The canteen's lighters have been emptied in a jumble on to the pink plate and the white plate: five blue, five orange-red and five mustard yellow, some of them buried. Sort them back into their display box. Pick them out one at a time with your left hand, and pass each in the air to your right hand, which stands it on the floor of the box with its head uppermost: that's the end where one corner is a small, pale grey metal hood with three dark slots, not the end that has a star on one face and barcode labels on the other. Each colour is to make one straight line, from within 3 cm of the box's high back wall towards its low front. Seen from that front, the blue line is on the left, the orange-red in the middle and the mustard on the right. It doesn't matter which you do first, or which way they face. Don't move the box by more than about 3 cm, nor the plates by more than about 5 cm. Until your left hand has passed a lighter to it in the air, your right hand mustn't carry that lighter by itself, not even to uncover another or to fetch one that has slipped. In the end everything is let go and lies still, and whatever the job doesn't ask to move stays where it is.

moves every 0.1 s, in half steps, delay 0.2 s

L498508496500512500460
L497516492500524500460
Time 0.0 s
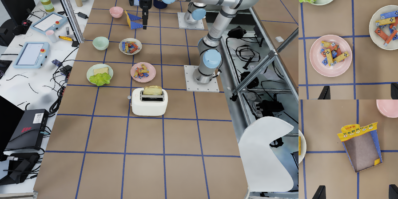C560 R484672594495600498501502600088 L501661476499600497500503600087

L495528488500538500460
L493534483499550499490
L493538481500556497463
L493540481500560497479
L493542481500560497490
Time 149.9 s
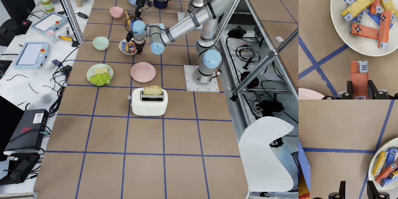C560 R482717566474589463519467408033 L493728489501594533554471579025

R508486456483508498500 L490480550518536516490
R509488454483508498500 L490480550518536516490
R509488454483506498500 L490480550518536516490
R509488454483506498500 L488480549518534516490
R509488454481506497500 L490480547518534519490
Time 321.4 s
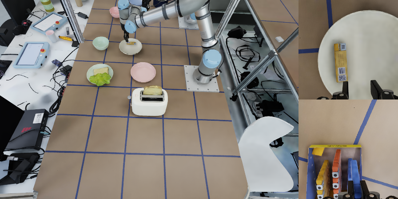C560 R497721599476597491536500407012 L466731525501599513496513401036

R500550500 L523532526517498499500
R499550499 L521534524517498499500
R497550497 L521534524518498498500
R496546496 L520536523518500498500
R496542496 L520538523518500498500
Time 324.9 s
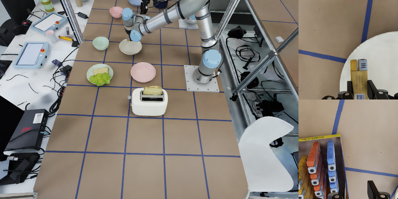C560 R493720588475594476527483405034 L473735534503593536523534409024

R482482457476510497500 L508468515515452481490
R484482456476510497500 L508468515516452479490
R485482457476512497500 L509468517516452479490
R485482457476512497500 L509468517516452477490
R482482457476512497500 L509470517516452477490
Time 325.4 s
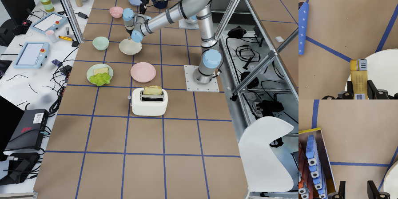C560 R490718581474590465521470407034 L475731537502589545551537422024

R482482457476510497500 L508470518516452477490
R484482456476510497500 L508470518514454475490
R484482456476510497500 L508470518514454475490
R484482456474510496500 L509470519516454474490
R484482456476510494500 L511470518516454474490
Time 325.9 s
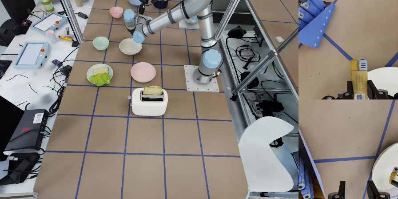C560 R488716575474586456516459410034 L476727539502586551571535439024

R484480456476508494500 L511470518517456472490
R484482456476508494500 L511472518517458472490
R487484467481506497500 L506476514512466478490
R488486468483506495500 L506478514510470480490
R489486471484506497500 L505478512510472480490
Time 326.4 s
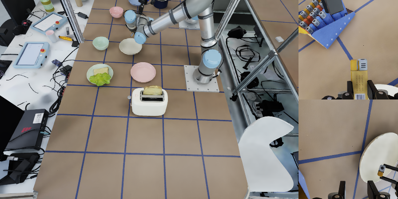C560 R486713569474581447510448415034 L478724542502581559587528460024

R490486472484506497500 L506480511509474481490
R490488472484504497500 L506480511510474482490
R490488472487504496500 L505482510510476482490
R490488475487504496500 L505482510509476484490
R490488478489504498500 L505484510508478485490
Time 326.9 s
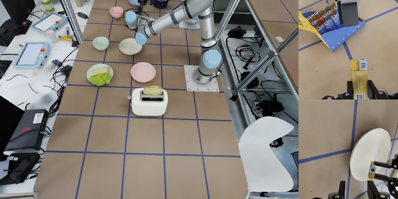C560 R485712564474577442507441419034 L479721544501578563594520473024

R492490479489504498500 L503484508508480485490
R491490481489504498500 L505484507506482487490
R492492482490502496500 L503486506506484487490
R493492483491502498500 L503486506505486488490
R494492486491502498500 L503488506504488490490
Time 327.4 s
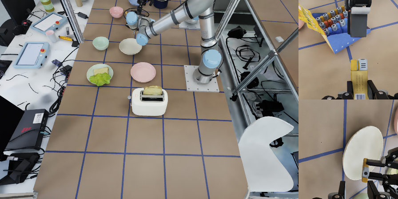C560 R484711561474574437504436423034 L480719545501575566598512485025

R494492486493502499500 L502488504505488491490
R494492489493502499500 L502490504504490493490
R495494490 L502490504504492493490
R495494490 L500490503503492494490
R495494490496502499500 L500490503503492494490
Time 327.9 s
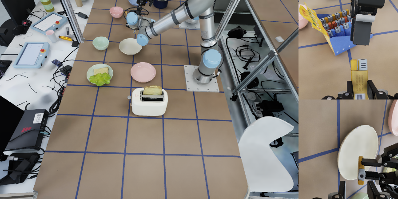C560 R483710559474572435502433425034 L481718546501573568599507491025

R495494490 L500490503503492494490
R495494490496502499500 L500492503504492496490
R497494492 L500492503504494496490
R497494492496500499500 L500492503504494496490
R495494493496500499500 L501492501503494494490
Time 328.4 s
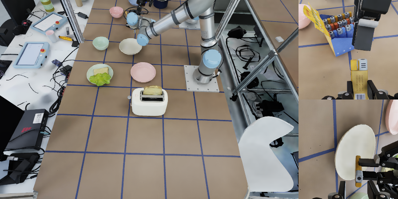C560 R483710558474571434501432427034 L481718547501572569600504495025

R495494493496500499500 L501492501503494494490
R495494493494502497500 L501492501503492494490
R497494492 L503492503503492494490
R495496493 L501492501501494496490
R497496494 L500492503
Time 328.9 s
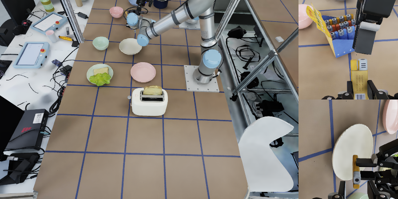C560 R483709557475569433500430428034 L481717547501571570600501498025

R497496497 L499494501
R497496497 L499494501
R499496499 L499494501
R499496499 L499494501
L500494500
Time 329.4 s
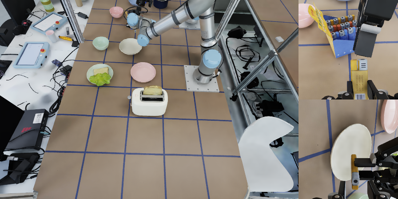C560 R482709556474569432500430429034 L481717547501571571600499500025

L499496499
hold
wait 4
R501506496499500501496
R500512492
R499518483
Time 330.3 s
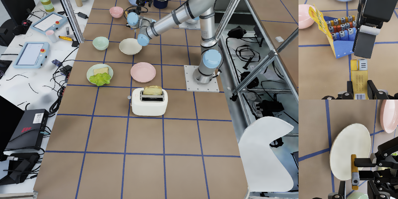C560 R482708556474569432500430429034 L481716547500571570600500500025

R500526479497500500490
R500530476
R502530474
R500526479499500499494
R501520484
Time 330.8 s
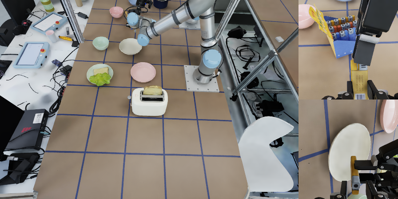C560 R482711553474568431500429430025 L481716547500571570600500500025

R501514490499500499495
R501510496500500500495
R501508496500500500476
R501506499500500500476
R501506499500500500480
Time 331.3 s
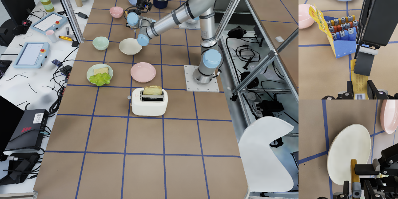C560 R482713552474568431500429430019 L481716547500571570600500500025

R501504499501500499481
R501502499500500500487 L501498501500500500514
R501502499500500500487 L501498501500500500512
R501502499500500500487 L500498503501500501512
L500498503501500501512
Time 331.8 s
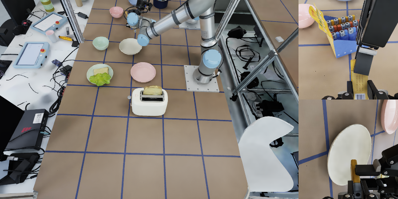C560 R482713551474568431500429430013 L481716547500571570600500500025

L500498503501500501511
hold
hold
hold
hold
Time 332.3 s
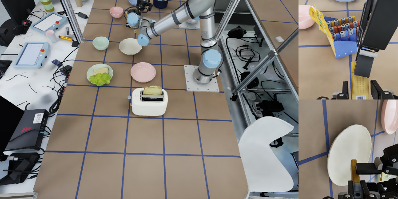C560 R482714551474568431500429430013 L481716547500571571600500500036

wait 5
R499500510 L500500497
R500498521 L500500494
R500498533503498500490 L501500490
R501498541506498503490 L499500486
R502498545510498504490 L499498483
R502500548514496505490 L499498483
R504500549517496505490 L499498483
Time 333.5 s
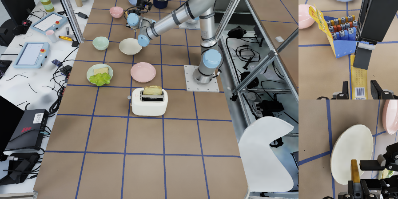C560 R482714555474568432501430429012 L481716546500571571600500500036

R507500549519494506490 L499498483
R508498551519494506490 L499498483497500500500
R508498551519494506490 L500496482494500500500
R508498551519494506490 L500496482492500500500
R508498551520494505490 L499496480490500499500
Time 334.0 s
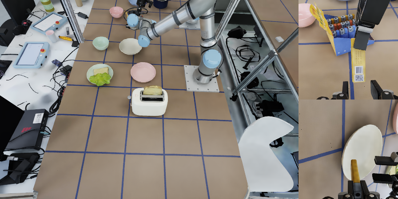C560 R483713562474574437505436423013 L481716544500571571600500500036

R508498551520494505490 L498494482489500501500
R508498551520494505490 L496492483489500501500
R508498551522494506490 L496490483489500501500
R508498551520494507490 L498488485489500501500
R508498551522492506490 L498488485489500501500
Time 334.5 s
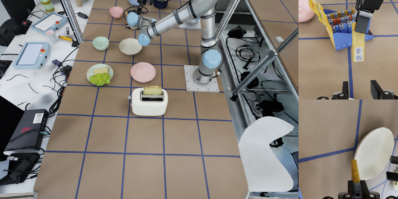C560 R484713570474579445509445417013 L481716541501575566600499500037

R510498552520492505490 L498488485489500501500
R510498552520492505490 L498486485489500501500
R510498552520492505490 L496486486489500501500
R508496551520492505490 L498486487489500501500
R508496551520492505490 L498486487490500502500
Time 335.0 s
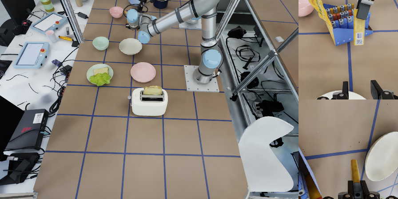C560 R486713577474584452514454412013 L481715539501578562600499500037

R508498551520492505490 L498486487490500502500
R508498551519492503490 L498486487490500502500
R507498552519492503490 L498486485489500501500
R508498551519492503490 L498486485489500501500
R508496551520492502490 L498486485489500501500
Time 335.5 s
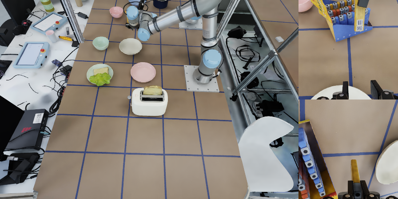C560 R487713584474587459518463409013 L481713537500582558600500500037

R508496551521492503490 L498486487489500501500
R507496552521492503490 L498486487489500501500
R507496552521492503490 L498486487489500501500
R507496552520492502490 L498486487489500501500
R507496552520492502490 L496486486489500501500
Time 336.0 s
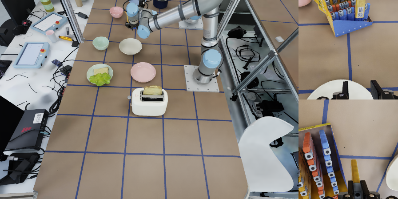C560 R489713591474591467523473406013 L481712535501585553600499500037

R507496552520492502490 L496486486489500501500
R507496549519492503490 L496486486489500501500
R505496539514494502490 L498488490490500502500
R505496537514494502490 L498488490493500502500
R506498535513494501490 L498488490493500502500
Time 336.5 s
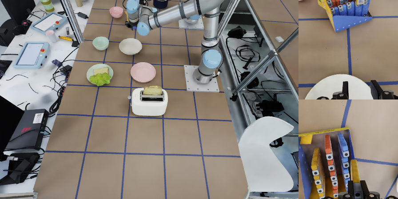C560 R490712598475594475527482405012 L481710533501588548600499500037

R506498532513494501490 L498490490493500502500
R506498532513494501490 L498490490493500502500
R504498531511494499490 L498490493493500502500
R506498529511494499490 L498490493494500500500
R506498527510496501490 L498490493
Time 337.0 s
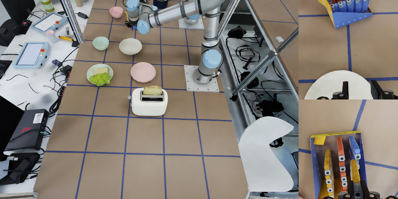C560 R491712604475595481530489405012 L481709531500590544600500500037

R504498525510496501490 L497492494494500500500
R503498524510496501490 L497492494
R503498521508496500490 L497492494
R502498518507498501490 L498492496
R502498518506498500490 L498492496496500502500
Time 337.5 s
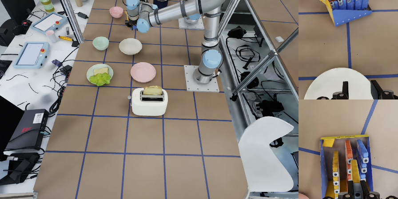C560 R491712607475596485532494406012 L481708530501591542600499500037

R501498517 L498494496
R501498514506498500490 L498494496
R502498513 L497494497
R501498511 L497494497
R501498511504498501490 L497494497497500500500
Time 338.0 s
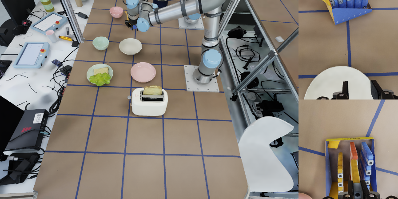C560 R492712609476596487533496406012 L481708530500591541600500500037

R501498511 L499494499
R501498511504498501490 L499494499
R501498511 L499496499
R501498511 L499496499
R501498511504498501490 L500498497497500500500
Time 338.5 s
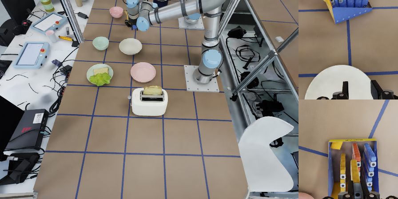C560 R492712610476596489534497406012 L481707530500592540600500500037

R501500511
R501500511506498500490
R501500511 L501500499
R500498508
R500498506
